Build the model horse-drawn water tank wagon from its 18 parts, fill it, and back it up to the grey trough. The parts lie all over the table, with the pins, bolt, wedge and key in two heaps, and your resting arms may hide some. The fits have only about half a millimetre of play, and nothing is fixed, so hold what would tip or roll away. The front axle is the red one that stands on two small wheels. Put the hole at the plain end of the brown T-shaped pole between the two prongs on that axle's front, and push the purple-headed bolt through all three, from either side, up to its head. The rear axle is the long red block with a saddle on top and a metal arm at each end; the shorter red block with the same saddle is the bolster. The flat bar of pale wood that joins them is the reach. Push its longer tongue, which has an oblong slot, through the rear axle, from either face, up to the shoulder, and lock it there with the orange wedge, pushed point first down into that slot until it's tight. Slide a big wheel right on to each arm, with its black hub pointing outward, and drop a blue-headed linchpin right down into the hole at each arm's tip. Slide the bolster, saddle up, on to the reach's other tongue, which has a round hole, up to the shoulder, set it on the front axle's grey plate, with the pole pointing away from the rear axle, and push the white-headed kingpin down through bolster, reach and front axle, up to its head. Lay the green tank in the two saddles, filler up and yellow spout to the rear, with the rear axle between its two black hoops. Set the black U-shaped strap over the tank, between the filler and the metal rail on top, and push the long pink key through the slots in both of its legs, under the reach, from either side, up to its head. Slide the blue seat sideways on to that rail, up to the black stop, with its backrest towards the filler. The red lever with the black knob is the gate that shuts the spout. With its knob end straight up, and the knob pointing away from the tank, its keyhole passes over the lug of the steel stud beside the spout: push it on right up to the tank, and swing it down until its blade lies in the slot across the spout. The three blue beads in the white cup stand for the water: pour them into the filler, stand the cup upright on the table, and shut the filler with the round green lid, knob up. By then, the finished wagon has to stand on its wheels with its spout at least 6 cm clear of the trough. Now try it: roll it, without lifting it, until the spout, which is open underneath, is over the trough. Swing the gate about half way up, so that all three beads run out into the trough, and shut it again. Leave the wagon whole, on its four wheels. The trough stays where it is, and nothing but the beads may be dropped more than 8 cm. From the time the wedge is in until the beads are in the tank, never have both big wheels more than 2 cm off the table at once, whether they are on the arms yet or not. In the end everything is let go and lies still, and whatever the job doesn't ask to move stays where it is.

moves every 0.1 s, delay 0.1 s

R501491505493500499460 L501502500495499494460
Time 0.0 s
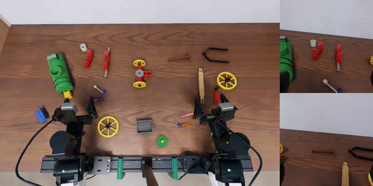C571 R563647301484502599599499516093 L436651299494513599599489507092

R502481510485501498460 L502504501490498488460
R501468519482501498460 L502501501487496483460
R502456525485501497473 L503492502489495480470
R503463533485501497485 L502490503490493480482
R502470539485500497500 L502492504490492480495
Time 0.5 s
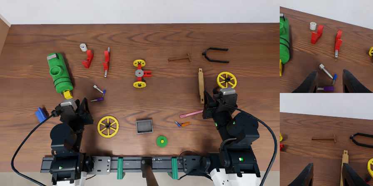C571 R564644307485530594599502516029 L437656298494532595596476514026

R502475530492500497500 L501491503494494485500
R502480531493500497500 L501490504495493486500
R503484535492500497500 L501491504494493487500
R503482538492500497500 L502491505494493488500
R503490538491500497500 L502492505494492488500
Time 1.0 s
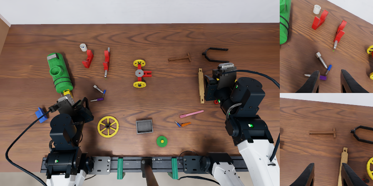C571 R564642320485551585599503516027 L438658298494547588589462526024

R503492540492500497500 L502492506493492488500
R503493542493500497500 L501492506493491488500
R503500541492500497500 L501492507493491488500
R502503541492500497500 L502492507493490489500
R502505540493500497500 L502492508494490489500
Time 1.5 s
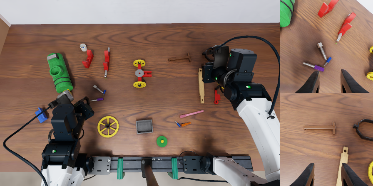C571 R565647335486567573599503516027 L439660298494561579580455541024

R502509539493500497500 L502493508494489490500
R501512538493500497500 L502494508493489490500
R501513537493499498500 L502494509493489491500
R500516535493499498500 L502494510493488491500
R500518535494499498500 L503495510493487492500
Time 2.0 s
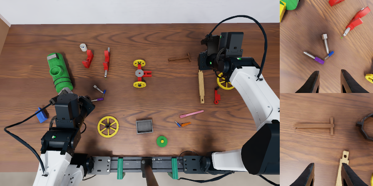C571 R566659349488580559599504515027 L440662300492575566567455559024

R500520533494499498500 L503495510494487492500
R500523531494499498500 L502496510494487493500
R500525529494498498500 L502496510494486493500
R500525528494498498500 L502496511494486494500
R500527526494498497500 L503499512493485495500
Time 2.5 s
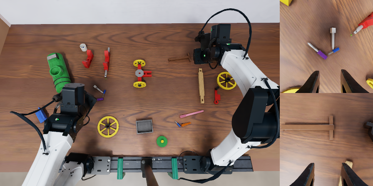C571 R566673359488587547599505515027 L442665301490585552553460575024

R500529525494499497500 L503500513492484496500
R500524522495499498500 L503500512494485496500
R499518518497499498500 L503501513493483497500
R498512516498498499500 L504504513491481498500
R498504513 L505508514490479499500
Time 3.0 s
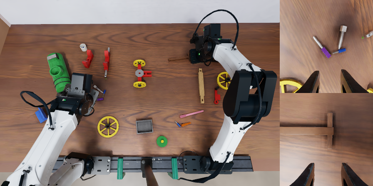C571 R567685364490592538599505515027 L444669303486593534537473589024

R498499511 L505510514491477501500
R498495509 L505511514491476503500
R498494509 L505513515491476504500
R498495509 L505514515493476506500
R498495508 L505514513494478507500
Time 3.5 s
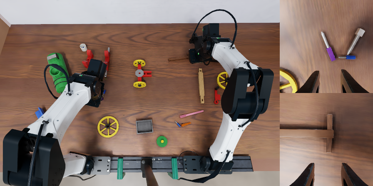C571 R567686365490592537599505516027 L447676307476597510513493599024

R498496506 L504510511497482506500
R498499503 L502508510499485506500
R498500502 L502506509500487506500
L502506508499489506500
L503506507499491506500
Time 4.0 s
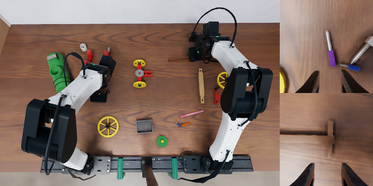C571 R566685367489592538598504517027 L449681308469595498495501600024

L502505507500492505500
L502505507500493505500
L502505506499493505500
L502504506500494505500
L502502506501496504500
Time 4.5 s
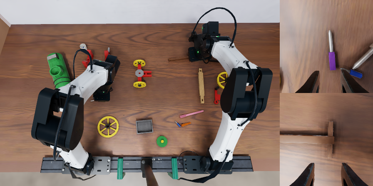C571 R566685367489592538598504517027 L450684309465593491486504599024

L501499505501498503500
L501498505
L501499505
L501499505
L501499503
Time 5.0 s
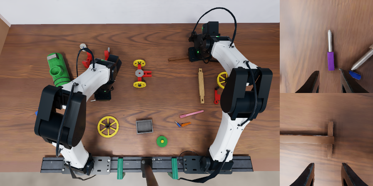C571 R566685367490592538598504517027 L450684310463593491484503599024

hold
hold
hold
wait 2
R501510502 L497510501500499500500
R501519504501501499500 L494519502501497500500
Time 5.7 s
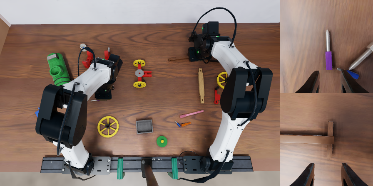C571 R566685367490592538598504517027 L450684311462592491484503599024

R502525505 L493522500500497500500
R502527501 L493521495499497500500
R501526497 L492515493498497500500
R501524496 L493510493498497500500
R501521495 L493507493
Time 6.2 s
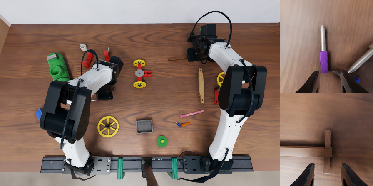C571 R566691370491591541599503517027 L450689312463592492483501599024

R501518495 L493506494
R500515495 L493506494
R500513495 L493505494
R500511495 L495505494
R500510495 L498503496
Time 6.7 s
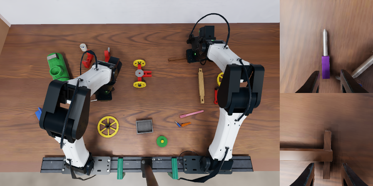C571 R566694370491591540599503517027 L449690311463592491481502598024

R500510495 L499503498
R500510495 L499504500
R500510494 L499506499
R500507495 L499508498
R500503498 L499507498
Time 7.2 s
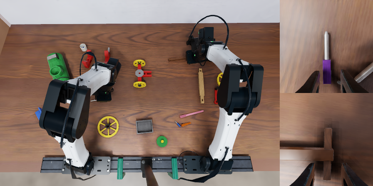C571 R566696369491592539599503517027 L448692311463592491481502598024

L499507499
L499507499
L500506499
L500504498
L500502499
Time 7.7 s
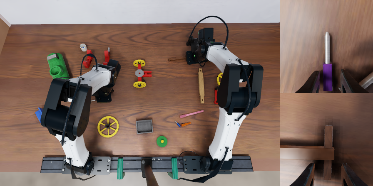C571 R566696369491592539599503517027 L448695311463592490481502598024

hold
hold
hold
R500500500500500500473 L500500500500501500477
R500500500500500500473 L500500499500501500477
R500500500500500500493 L500500500500501500493
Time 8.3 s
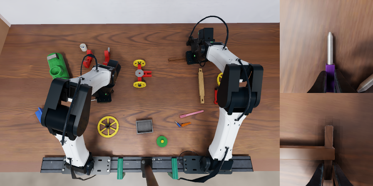C571 R566696369491592539599503516007 L448695311463592490481502598009

R500500500500500500494 L500500499500501500493
R500500500500500500494 L500500500500501500493
R500500500500500500494
hold
hold
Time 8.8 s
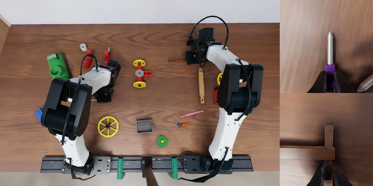C571 R566696369491592539599503516007 L448695311463592491481503598009

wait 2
R499492499 L502487500
R499483499 L504474501
R497482495500502500494 L508460506501504499492
R495479493501503500494 L514448516505508497492
R494479491501503500494 L517447523508509496492
R492480486501504500494 L520448521507512496492
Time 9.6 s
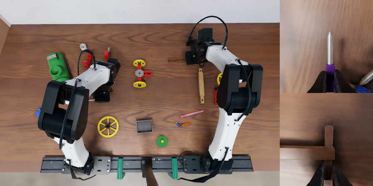C571 R565696368492592538599503515007 L448687309462591487484507598009

R492480484502506500494 L523450518505515496492
R492481484503507500494 L524450517505516496492
R492482485503507501494 L527449518506519495492
R493482484503507500494 L529448517505521495492
R495482488504506500494 L526456514505518495492
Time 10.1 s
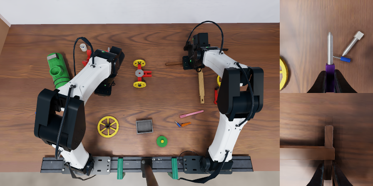C571 R561696359494593536600503508007 L454670313463593495504507600009

R495483487504507500494 L528457514505520495492
R495484485504507500494 L531456513504523496492
R495484482503508500494 L536456514504526496492
R495485481503508500494 L537458513504527495492
R496486481504508500494 L536465510503527496492
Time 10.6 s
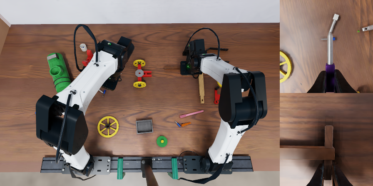C571 R558696351497593536600503500007 L464659318467594506532505595009

R496487482504507500494 L536470508503528496492
R498487485504506500494 L537477507503528497492
R499487489503505500494 L537481506503528497492
R500487493503504500494 L538486506503528498492
R500487496503503500494 L539489507503528498492
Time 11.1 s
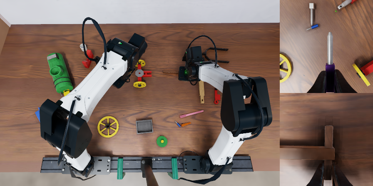C571 R557696344500593537600503493007 L475655319472595516562505579009

R500487497503503500494 L539495505503528498492
R500488497503502499494 L539501505503528498492
R501488497503502499494 L538510501502528499492
R501488498503501499494 L535519496500528501492
R501489499 L533523494500527502492
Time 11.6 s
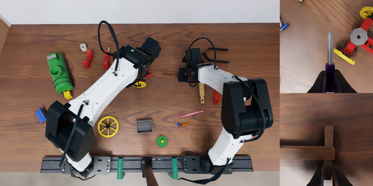C571 R557696342501593538599503490008 L488659323483594528585500553009

R501490500 L532525493500525503492
R501490500 L529527492500523503492
R501491500 L527528493500521503492
R501492500 L524529493500519503492
R501494500 L524531492500519503492
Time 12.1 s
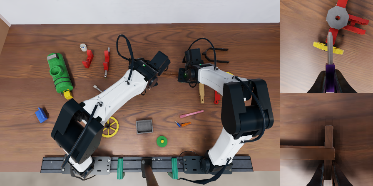C571 R557696342501592538599503490008 L497670323490593535596500528009

R501496500 L522530492500517502492
R501499500 L520530492499515502492
R502500499 L517525493499512502492
R502501498 L514522493499510502492
R502501497 L513519494500508501492
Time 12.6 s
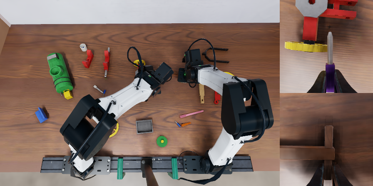C571 R556696343501592540599503490007 L503682322494593537599502512009

R502501497 L512517495500507501492
R502501497 L511515495500506501492
R502501497 L510513495500506501492
R502501497 L508508498500504500492
R502501497 L506504500
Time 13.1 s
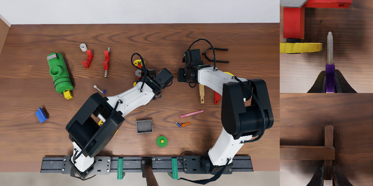C571 R556696343501591541599503490007 L504689321495592538600503506009

R502500497 L506501501
R501501497 L506500502
R501500497 L507499505
R502501497 L508499507
R501500497 L509497508
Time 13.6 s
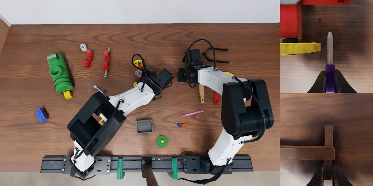C571 R556696343501591541599503490007 L504690321495593537600504504009

R501500497 L509494512
R501500498 L510491515502500497492
L509490515502500497492
L509490513
L509491510
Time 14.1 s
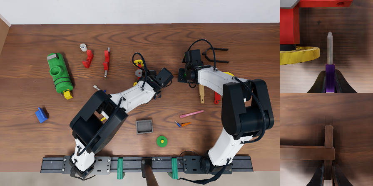C571 R557696343501591541599503490007 L504691323495593537600504504009

L509492509
L508492508
L508492508
L508491508
L506493506
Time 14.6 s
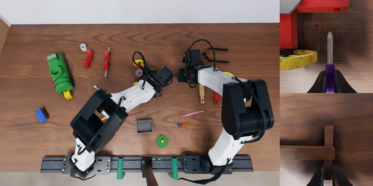C571 R557696343501591541599503490008 L506690324496593538600503503009

L503497503
hold
hold
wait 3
R500500500500500500530
R500500500500500500530
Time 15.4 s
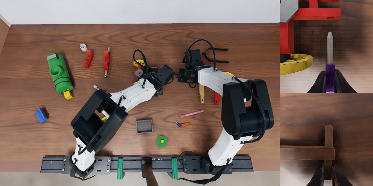C571 R557696343502591540599502490012 L507689325497593538600502503009

R500498502501500501520
R496499502
R496500502
R496499502
R496499502
R496500501
R497499502
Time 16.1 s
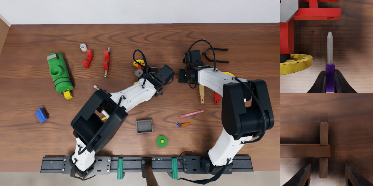C571 R557697342503592540599501490036 L507689325497593538600502503009

R498499502
R499493501
R500487500
R500479498500502500500
R500470499501503501500
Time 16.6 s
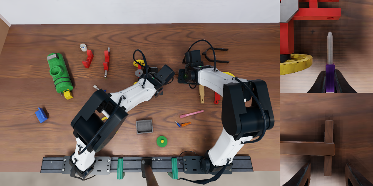C571 R557697339501593536600502490036 L507689325497593538600502503009

R500468507503508504500
R499468515504514508500
R499473520503519511500
R498477520502522513500
R500482520501525514500
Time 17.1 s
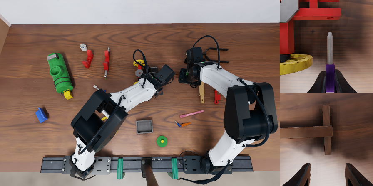C571 R556691338498595532597510478036 L507689325497593538600502503009

R499489517498526514500
R499494515496526514500
R499497513495526514500
R500496513495526514500
R500494514495527513500
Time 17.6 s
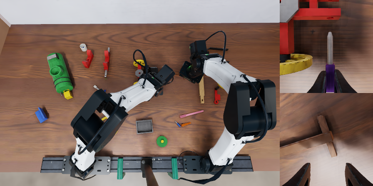C571 R554689340491596526584522450036 L507689325497593538600502503009

R500494514494527513500
R500495514494527512500
R500495514494527512500
R500495513493527511500
R500495513492526511500
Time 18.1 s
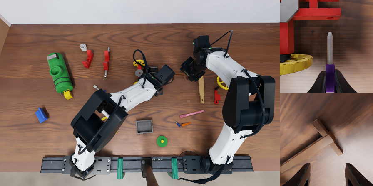C571 R553688342484597520564526427036 L507689325497593538600502503009

R501495513492526511500
R501495513492526511500
R501494512492527510500
R501494512491527510500
R501494512490526510500
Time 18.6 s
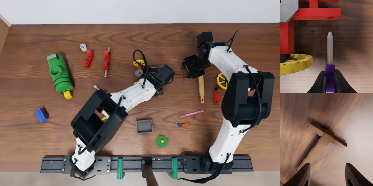C571 R552686344475596513533521408036 L507689325497593538600502503009

R502495512490526509500
R502495511490526509500
R502495511490525508500
R502494511490525508500
R502496510492521506500
